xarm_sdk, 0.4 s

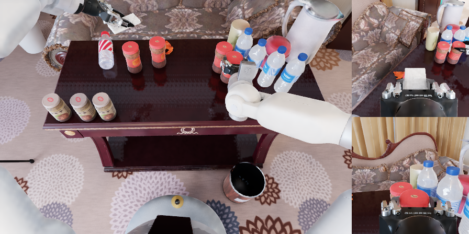R 711 -197 140, 94 -6 -34, -6 -100 -1, 67. L 716 197 284, 46 -58 -67, -79 -62 0, 50. Camera 74 -1 764, 49 3 -87, 5 -100 0
right.set_servo_cartesian([710.8, -196.6, 140.4, -178.0, -70.3, -5.6])
right.set_gripper_position(557)
left.set_servo_cartesian([716.4, 197.4, 284.0, -179.8, -47.9, -51.9])
left.set_gripper_position(411)

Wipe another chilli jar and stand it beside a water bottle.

right.set_servo_cartesian([712.1, -211.1, 124.8, -181.0, -69.8, -4.4])
right.set_gripper_position(222)
left.set_servo_cartesian([720.3, 208.3, 292.1, -180.1, -47.7, -50.4])
left.set_gripper_position(55)
